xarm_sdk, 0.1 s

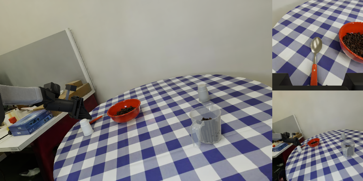R 574 257 43, 76 -30 -58, -36 -93 1, 34. Camera 140 -404 339, 76 57 -31, 49 -82 -30
arm.set_servo_cartesian([574.4, 256.5, 42.5, 179.0, -54.9, -20.2])
arm.set_gripper_position(388)

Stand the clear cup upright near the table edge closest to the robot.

arm.set_servo_cartesian([557.2, 235.6, 87.7, 180.1, -56.6, -20.8])
